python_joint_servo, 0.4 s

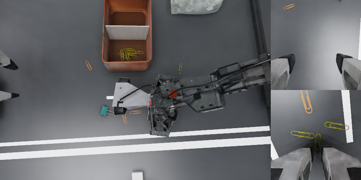R joints 4 24 18 1 50 16, -41 -70 12, 0 1 -100, 98 -18 0, 6. L joints 7 -51 57 -3 53 3, 18 257 184, 3 -51 -86, -100 -8 1, 56. Camera -130 6 714, 21 -2 -98, -6 -100 1
right.servo_j([0.076, 0.414, 0.311, 0.009, 0.873, 0.271])
right.gripper.move(0.006)
left.servo_j([0.122, -0.883, 1.002, -0.044, 0.920, 0.050])
left.gripper.move(0.056)

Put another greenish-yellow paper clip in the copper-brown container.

right.servo_j([0.024, 0.324, 0.232, -0.002, 1.061, 0.185])
right.gripper.move(0.000)
left.gripper.move(0.057)
